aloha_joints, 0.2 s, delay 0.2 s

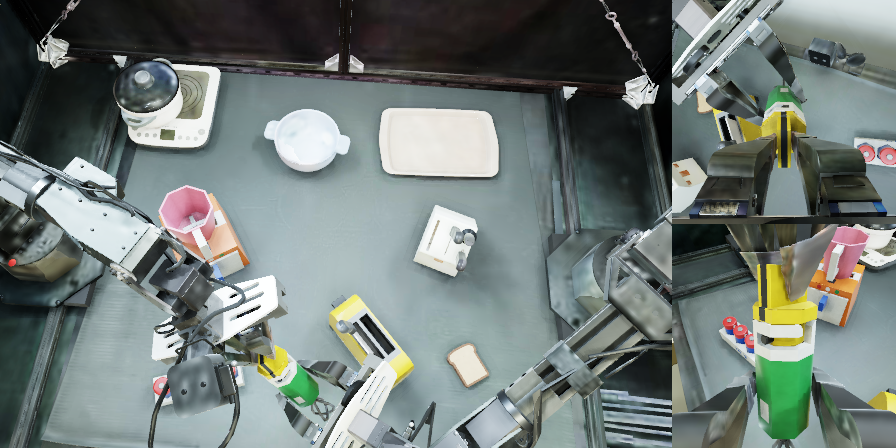R joints 42 23 1 -65 63 -76, -208 24 171, 42 73 -54, 87 -50 0, 38. L joints -24 -2 9 -3 52 49, -188 58 232, -25 -45 -86, -35 87 -35, 9. Camera -305 -25 877, 41 1 -91, 7 -100 2
[-0.425, -0.035, 0.157, -0.059, 0.909, 0.849, 0.16, 0.735, 0.403, 0.017, -1.138, 1.101, -1.329, 0.63]

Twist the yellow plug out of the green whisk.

[-0.414, -0.023, 0.137, -0.062, 0.920, 0.065, 0.00, 0.735, 0.403, 0.017, -1.140, 1.101, -1.329, 0.00]
